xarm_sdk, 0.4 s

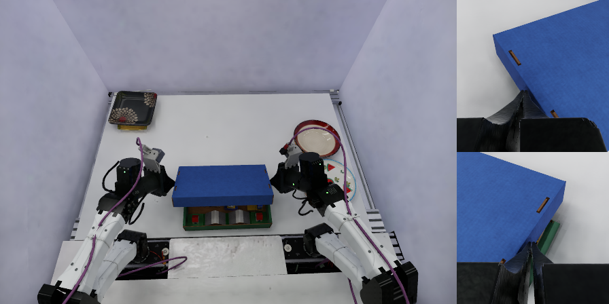R 211 -168 130, 59 55 -59, 43 -83 -35, 0. L 214 186 130, 63 -54 -56, -41 -84 36, 0. Camera -158 4 953, 51 -2 -86, -3 -100 1
right.set_servo_cartesian([211.5, -168.1, 129.6, -149.4, -46.8, 3.8])
right.set_gripper_position(0)
left.set_servo_cartesian([214.1, 186.3, 130.2, 147.3, -48.3, -0.2])
left.set_gripper_position(0)

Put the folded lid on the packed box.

right.set_servo_cartesian([212.8, -149.0, 138.3, -143.6, -54.2, 1.8])
left.set_servo_cartesian([211.9, 168.8, 138.9, 141.0, -54.9, 1.8])
